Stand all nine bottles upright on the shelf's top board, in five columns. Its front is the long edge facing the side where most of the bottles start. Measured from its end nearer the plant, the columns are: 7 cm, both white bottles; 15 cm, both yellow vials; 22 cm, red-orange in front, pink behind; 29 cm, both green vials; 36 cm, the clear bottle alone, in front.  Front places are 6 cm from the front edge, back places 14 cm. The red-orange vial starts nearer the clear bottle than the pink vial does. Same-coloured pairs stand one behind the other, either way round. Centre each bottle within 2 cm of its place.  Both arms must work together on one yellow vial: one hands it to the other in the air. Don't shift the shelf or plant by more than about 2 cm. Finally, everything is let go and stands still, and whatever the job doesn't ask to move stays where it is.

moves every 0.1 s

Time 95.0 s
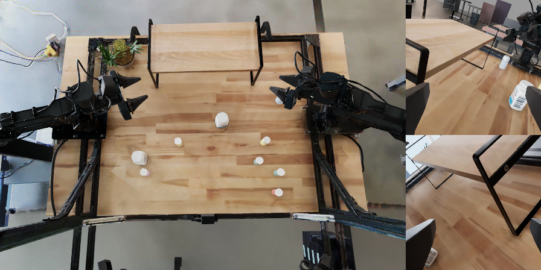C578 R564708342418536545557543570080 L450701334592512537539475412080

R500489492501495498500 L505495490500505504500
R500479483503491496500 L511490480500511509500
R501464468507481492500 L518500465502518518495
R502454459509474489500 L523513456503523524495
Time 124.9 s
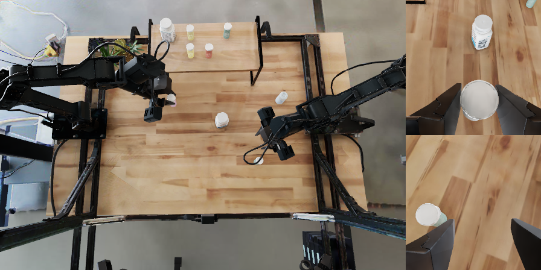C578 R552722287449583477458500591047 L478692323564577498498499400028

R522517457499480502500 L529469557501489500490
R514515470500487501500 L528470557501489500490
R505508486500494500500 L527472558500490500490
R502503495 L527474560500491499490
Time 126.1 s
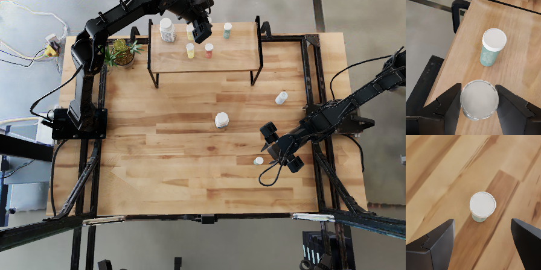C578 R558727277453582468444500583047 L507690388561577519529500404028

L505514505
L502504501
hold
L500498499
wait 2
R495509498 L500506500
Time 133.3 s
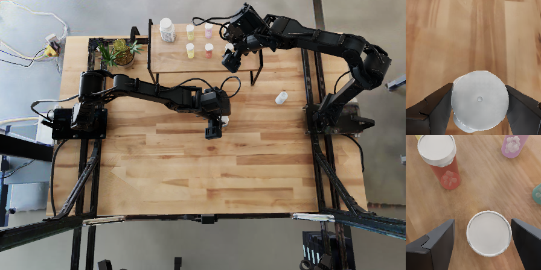C578 R521702369449582528548500588047 L521729314557582501501500400040

L500500500500500500487
L500500499500500500488
L500501500500500500488
L500499500500500500488
R508492496
R516483491
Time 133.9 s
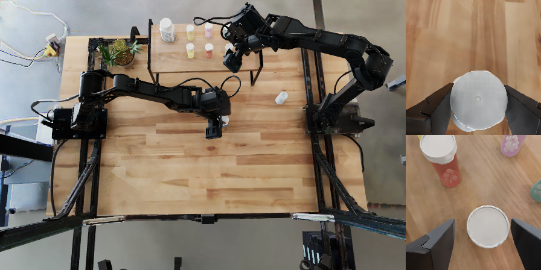C578 R523700368450582528548500588047 L521729314557582501501500400039

R534479482499501498500
R548482474498501496500
R558491469497501495500 L498491502
R560499467497501495500 L495482505500499500490
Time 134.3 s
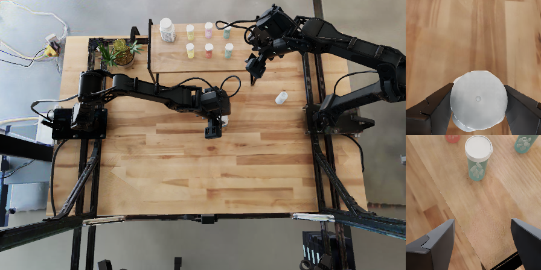C578 R542694358454585526549500587047 L520728314556583501502500400039

R558516466497501494505 L485468514500495500490
R555528467497501495505 L477458522500493499490
R551537468496500495506 L468453531500490499490
R549540469497500495500 L463453536500488500490
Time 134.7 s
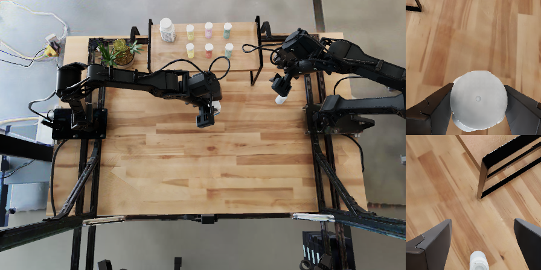C578 R565705346461589523550500587053 L510711324556582507512500401039

R546541471498499496500 L460453539499486500490
R544541473498499497500 L459455539499485500490
R530533481 L458457540500483500490
R519526487 L458457541500483500490
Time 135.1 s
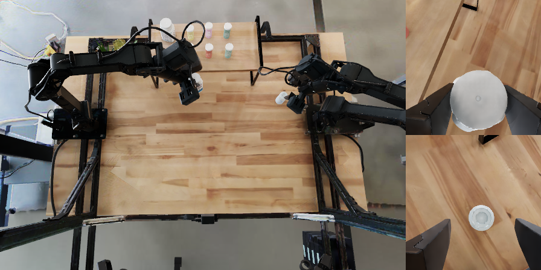C578 R580720337464591520549500587054 L493693340553583518534499406039

R508513495 L458468547500481500490
R503505498 L458478553500479500490
L461489554500479499490
L464494554500479499490
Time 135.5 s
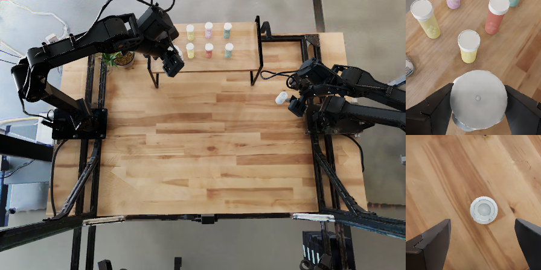C578 R581722335464591520549500587054 L477685360546583533559499419039

L475504539500485500490
L484510525501491500490
L494508510501497500490
L498502503
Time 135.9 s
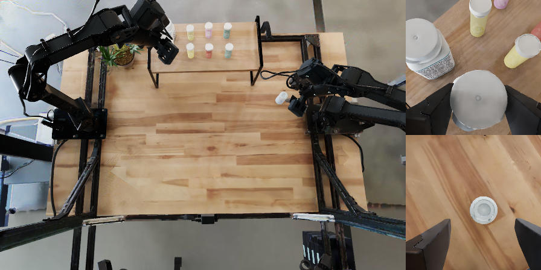C578 R581722335464591520549500587054 L471688369541583538568500427039

hold
hold
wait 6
R498511503500501500500 L500506500
R497521506500502500500 L500513499
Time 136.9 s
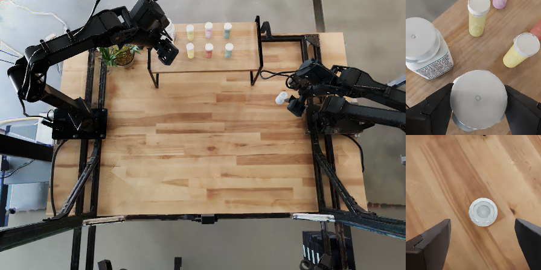C578 R581723336463591521549500587054 L471688369542582538568500427039

R494527507 L500515499
R492529506 L500511500
R493523505 L500505500500500500535
R494516503 L500502500499500500535
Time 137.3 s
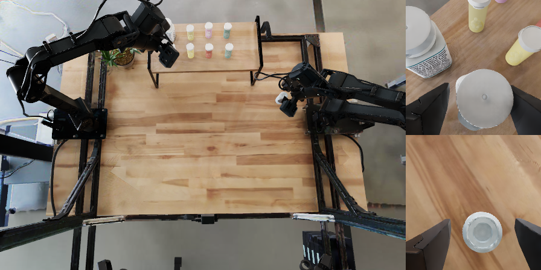C578 R578733339462590522551500586054 L471692369542582539568500427057

R497508501500500500465 L500503499499500500526
R499503500500500500465 L500502499500500500506
R501501500500500500477
R501501500500500500488
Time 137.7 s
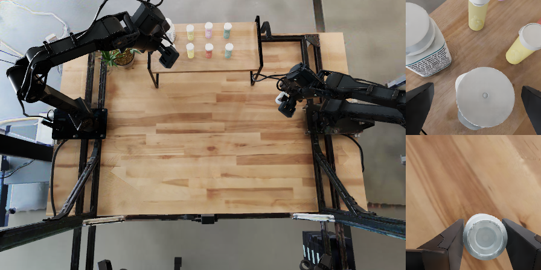C578 R578735339464591521550500586031 L471693369542582538568500427073

R500501500500500500489
R501501500500500500489
L495488496501502499500
L490476493502504498500
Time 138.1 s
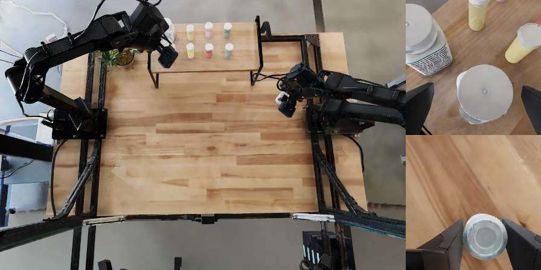C578 R578735339463590522551500586031 L470690368543581539567500426073

R500491500 L479461491507512492500
R498481502 L471454489510519486500
R494462507500502500490 L470463496509515488500
R491450511500503500490 L474477503506507492500
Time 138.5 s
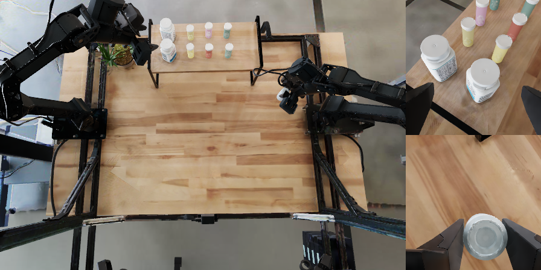C578 R576725340464591521551500586031 L459675365562569537552500414073

R486440515501503500490 L485491504502501496500
R484437518500503501490 L496497500
R479436521
R476438522500502500490
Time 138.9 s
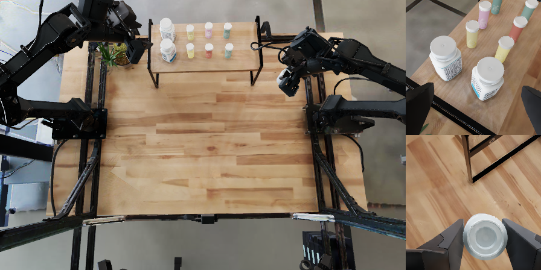C578 R568700348464591523554500584031 L457673365564567537551499414073

R468444524
R462450526
R452468530501499501490
R446485532501498501490
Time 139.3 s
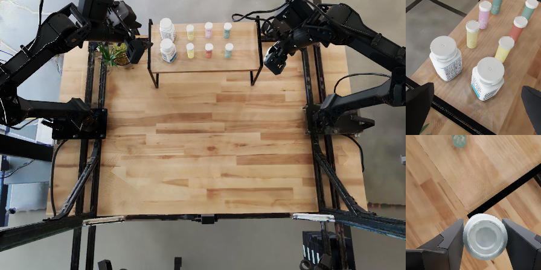C578 R551684358464591523554500584031 L457673365564567537551499414073

R454505533
R465516534500502501490
R482524525500503500490
R493525514500503500490
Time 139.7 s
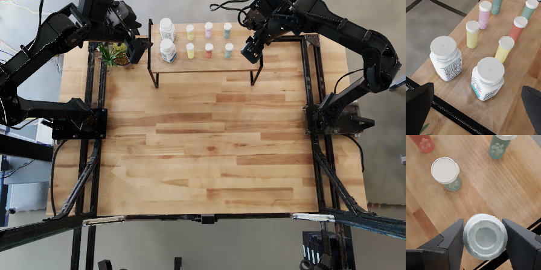C578 R539691369465591524555500583031 L457673365564567537551499414073

R500515505
R500505502
hold
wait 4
R500506501
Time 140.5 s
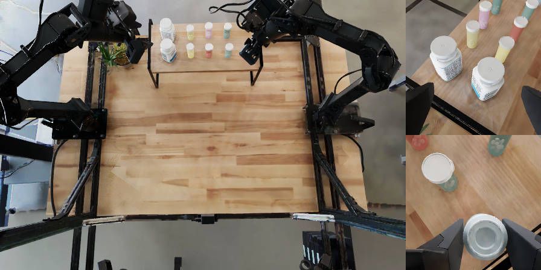C578 R539694370465591524556500583031 L457673365564567537551499414073

R500513501
R500514500
R499511500
R500505500500500500525
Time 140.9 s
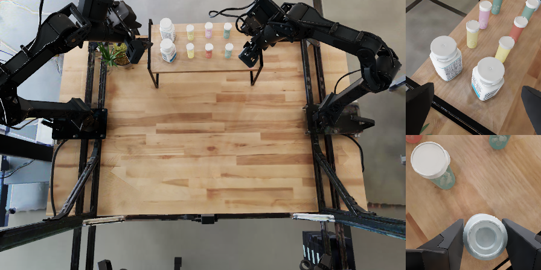C578 R539699370465591524556500583031 L457673365564567537551499414073

R500501500500500500525
R500501500500500500519
hold
hold
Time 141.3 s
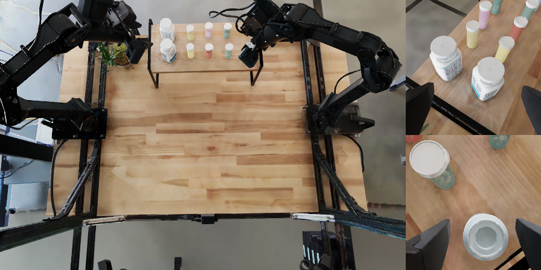C578 R539699370465591524556500583055 L457673365564567537551499414073

hold
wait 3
R503486498503498504500
R506471496506496508500
R510454495512492517500
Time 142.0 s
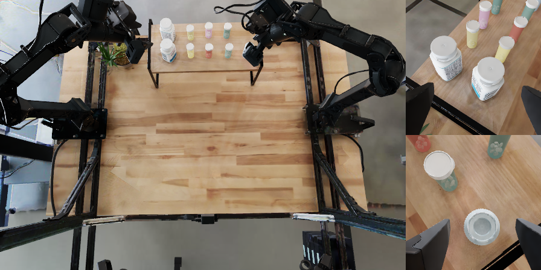C578 R540691369456585528553500584055 L457673365564567537551499414073

R514444495516490524500
R516452496513493520500
R518467496508497513500
R512486498503499506500
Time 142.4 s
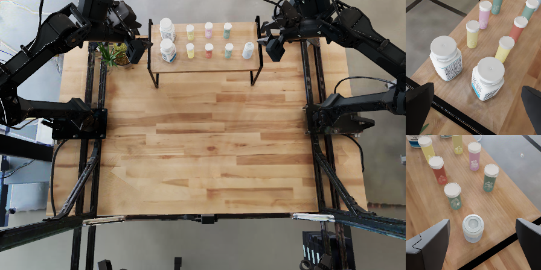C578 R547674368435567535547499588055 L457673365564567537551499414073

R504496499
hold
hold
hold
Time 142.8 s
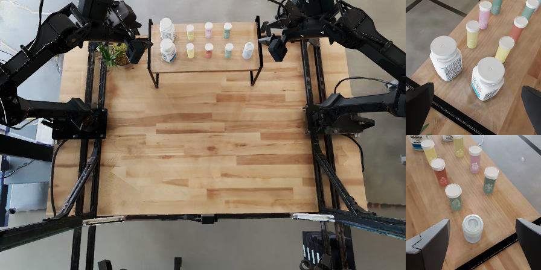C578 R547674368434567535546499589055 L457673365564567537551499414073

hold
hold
hold
hold
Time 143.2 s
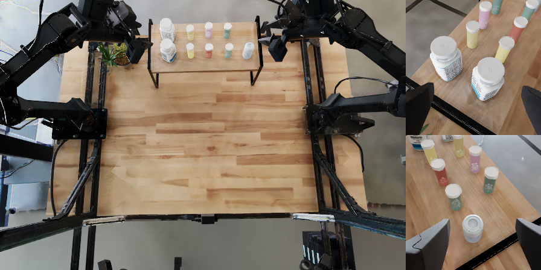C578 R547674368434567535546499589055 L457673365564567537551499414073

hold
hold
hold
hold
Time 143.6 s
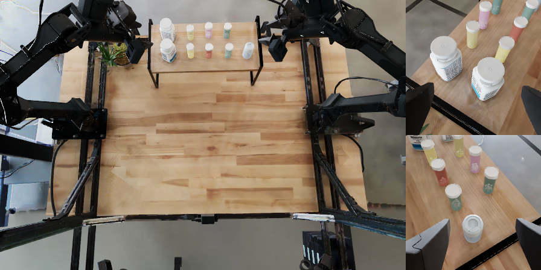C578 R547674368434567535546499589055 L457673365564567537551499414073

hold
hold
hold
hold
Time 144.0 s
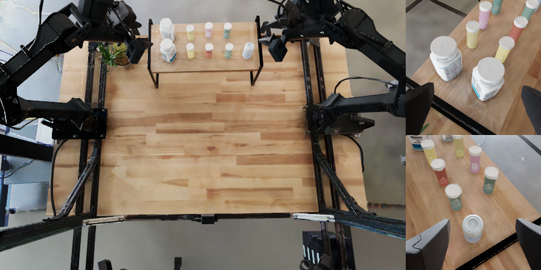C578 R547674368434567535546499589055 L457673365564567537551499414073

done
